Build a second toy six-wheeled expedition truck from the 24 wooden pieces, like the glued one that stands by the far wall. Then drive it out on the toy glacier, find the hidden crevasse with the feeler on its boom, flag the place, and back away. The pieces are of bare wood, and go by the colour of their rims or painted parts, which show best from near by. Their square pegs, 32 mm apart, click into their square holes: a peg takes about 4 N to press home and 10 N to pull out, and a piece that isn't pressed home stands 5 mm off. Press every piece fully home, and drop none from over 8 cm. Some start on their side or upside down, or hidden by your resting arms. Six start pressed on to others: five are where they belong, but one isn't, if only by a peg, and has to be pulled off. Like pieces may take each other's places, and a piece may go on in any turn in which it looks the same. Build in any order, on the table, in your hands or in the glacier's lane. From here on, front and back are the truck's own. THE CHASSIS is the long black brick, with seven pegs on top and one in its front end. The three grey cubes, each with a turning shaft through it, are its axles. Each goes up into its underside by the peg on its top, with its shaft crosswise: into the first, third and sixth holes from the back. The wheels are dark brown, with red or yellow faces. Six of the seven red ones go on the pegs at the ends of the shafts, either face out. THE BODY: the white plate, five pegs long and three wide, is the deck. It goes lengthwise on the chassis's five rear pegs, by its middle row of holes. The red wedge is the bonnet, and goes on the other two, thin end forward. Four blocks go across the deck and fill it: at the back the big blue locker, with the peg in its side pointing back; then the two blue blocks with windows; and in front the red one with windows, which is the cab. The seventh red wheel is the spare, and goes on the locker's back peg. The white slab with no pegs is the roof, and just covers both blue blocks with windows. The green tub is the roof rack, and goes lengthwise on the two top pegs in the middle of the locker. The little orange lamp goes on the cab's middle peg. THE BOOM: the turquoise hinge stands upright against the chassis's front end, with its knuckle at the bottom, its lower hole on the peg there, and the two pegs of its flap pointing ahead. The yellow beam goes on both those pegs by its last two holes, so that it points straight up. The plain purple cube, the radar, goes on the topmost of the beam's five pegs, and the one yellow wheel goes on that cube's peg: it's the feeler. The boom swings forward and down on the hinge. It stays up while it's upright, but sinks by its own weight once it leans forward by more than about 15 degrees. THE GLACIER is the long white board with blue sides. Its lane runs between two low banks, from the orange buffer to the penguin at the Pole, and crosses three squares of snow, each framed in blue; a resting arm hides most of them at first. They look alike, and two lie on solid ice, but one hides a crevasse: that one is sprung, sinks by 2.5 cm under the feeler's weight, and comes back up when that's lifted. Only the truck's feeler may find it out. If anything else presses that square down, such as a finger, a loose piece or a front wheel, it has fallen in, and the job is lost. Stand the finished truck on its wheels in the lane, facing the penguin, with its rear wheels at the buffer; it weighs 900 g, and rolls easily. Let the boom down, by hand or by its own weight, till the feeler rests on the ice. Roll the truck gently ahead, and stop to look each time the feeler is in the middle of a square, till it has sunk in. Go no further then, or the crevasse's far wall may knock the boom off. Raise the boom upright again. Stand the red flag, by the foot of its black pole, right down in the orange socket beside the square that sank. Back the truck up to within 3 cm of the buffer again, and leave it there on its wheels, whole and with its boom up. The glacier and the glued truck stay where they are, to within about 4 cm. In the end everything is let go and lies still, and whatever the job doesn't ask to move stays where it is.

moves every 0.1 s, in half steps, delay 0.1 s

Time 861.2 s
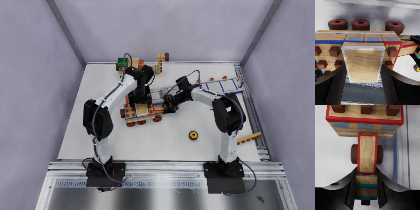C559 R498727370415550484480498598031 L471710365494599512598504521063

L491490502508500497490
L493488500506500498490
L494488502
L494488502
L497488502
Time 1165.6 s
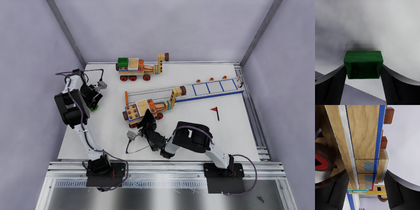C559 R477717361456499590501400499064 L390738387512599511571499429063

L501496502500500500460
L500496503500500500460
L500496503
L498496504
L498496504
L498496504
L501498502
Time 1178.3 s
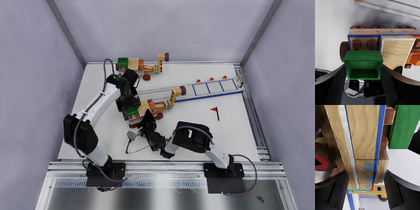C559 R477717361456499590501400499064 L458707361496597524594496535063

L493558480465500516490
L496556478471500519490
L498550474478500521490
L495550469483500520490
L489552466486498518490
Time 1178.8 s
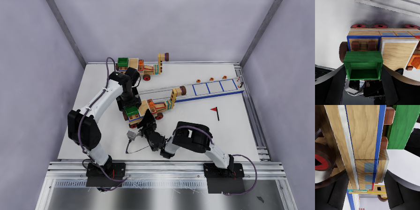C559 R477717361456499590501400500063 L458708362493598518594500534063

L488552464485498516490
L484552462482498513490
L481552461479498508490
L482552466474498509490
L487552470472500509490
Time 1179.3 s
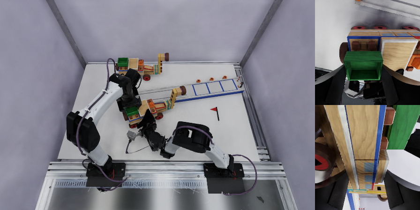C559 R477717361456499590501400499063 L458708362492597523594500534063

L489550468470500510490
L489550468470500510490
L489550468470500510490
L489550468472500509490
L489550468472500509490
L489550468472500509490
L489550468472500509490
L489550468472500509490
L494524485486500505490
L500498500500500500490
L500498500500500500516
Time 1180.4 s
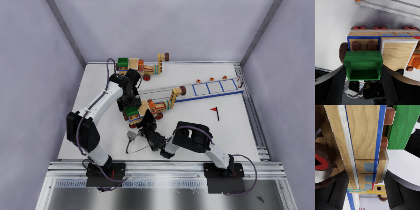C559 R477717361456499590501400500063 L458708362492597522594500534063

L500500500500500500516
L500500500500500500516
hold
hold
L499500496
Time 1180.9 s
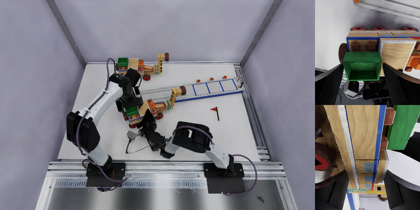C559 R477717361456499590501400500063 L458708362492597523594499534078

L498500494
L498494497
L498488497
L498480497
L499472498
L497458500
L496448501
L492444513499504506500
L491448524503508508500
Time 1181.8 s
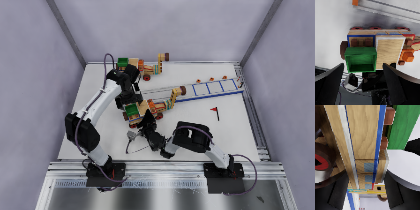C559 R477717361456499590501400500063 L459700364494596526594496534078

L491448559520516513500
L492446590536522518500
R499486498 L493438615550524520500
R499472498 L496432632561524522500
R500456497 L495432628563520521500
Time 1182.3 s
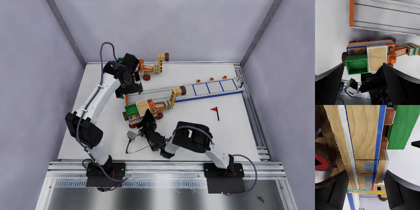C559 R477717361456499590501400500063 L460689376494590543597494526078

R500442497 L493430622560516520500
R500426497 L495444594547510517500
R502414496 L494454569537506513500
R504404495502500506490 L495468546524502509500
R504394495504500512490 L495478531516502505500
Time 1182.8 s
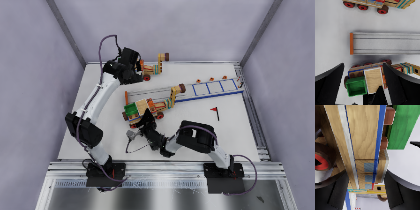C559 R477715361456505590494400502063 L459681390492575565599497516078

R504402495505500516490 L497484522511500504500
R501412494507500520490 L496488518508500504500
R501424494508500521490 L497488517508500504500
R501432494507500520490 L497488517508500504500
R499430496508500521490 L498490514507500502500
